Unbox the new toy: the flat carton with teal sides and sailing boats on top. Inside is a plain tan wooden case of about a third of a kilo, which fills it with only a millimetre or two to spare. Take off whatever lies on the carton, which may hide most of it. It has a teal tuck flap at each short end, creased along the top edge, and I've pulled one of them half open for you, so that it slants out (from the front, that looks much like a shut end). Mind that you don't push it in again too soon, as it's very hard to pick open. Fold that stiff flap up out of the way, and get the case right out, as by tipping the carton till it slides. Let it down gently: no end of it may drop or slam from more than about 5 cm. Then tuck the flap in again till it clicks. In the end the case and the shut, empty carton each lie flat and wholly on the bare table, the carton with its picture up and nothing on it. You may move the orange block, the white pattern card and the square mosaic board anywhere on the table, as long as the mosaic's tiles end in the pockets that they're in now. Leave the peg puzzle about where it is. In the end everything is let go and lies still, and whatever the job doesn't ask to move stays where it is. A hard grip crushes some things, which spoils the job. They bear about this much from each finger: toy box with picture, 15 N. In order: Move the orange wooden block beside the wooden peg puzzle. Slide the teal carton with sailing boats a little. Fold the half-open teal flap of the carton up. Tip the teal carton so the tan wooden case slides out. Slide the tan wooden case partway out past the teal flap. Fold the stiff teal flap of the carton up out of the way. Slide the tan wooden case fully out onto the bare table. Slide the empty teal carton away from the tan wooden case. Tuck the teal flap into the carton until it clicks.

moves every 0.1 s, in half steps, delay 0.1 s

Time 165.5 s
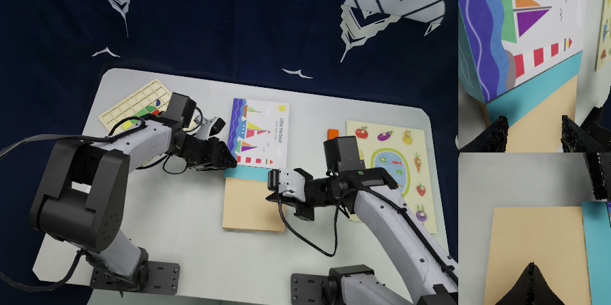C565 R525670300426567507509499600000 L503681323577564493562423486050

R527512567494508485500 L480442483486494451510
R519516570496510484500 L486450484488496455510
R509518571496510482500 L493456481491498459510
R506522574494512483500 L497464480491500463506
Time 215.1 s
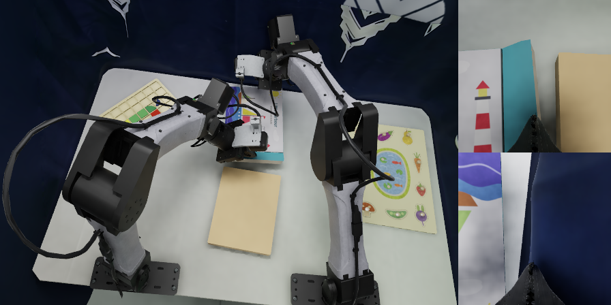C565 R524682393474587542504457590000 L520680330568572490485501401000

R502548514 L499512506
R502546512 L497516506
R503542508 L497522504
R503538508 L497528504
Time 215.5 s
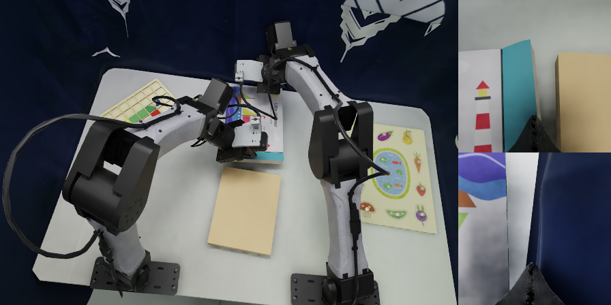C565 R524687393474587542503457590000 L520680330568572490484501401000

R503532508 L494536503498496502500
R503526508 L494542501
R503522506 L494548499497494504500
R503520504 L494550499497494504500
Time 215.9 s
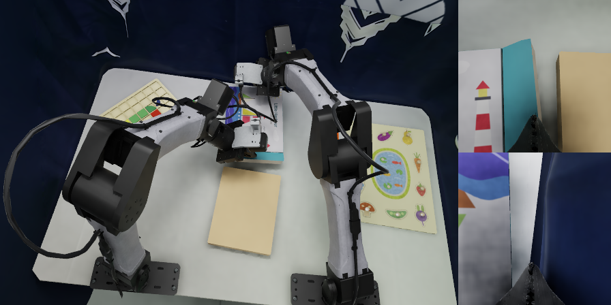C565 R524689394474587543503457590000 L520681330569572491484502401000

R503520504 L492550501497492504500
R503516504 L492552501495492507500
R503516504 L492552501495492507500
R503516504 L492548501495492507500
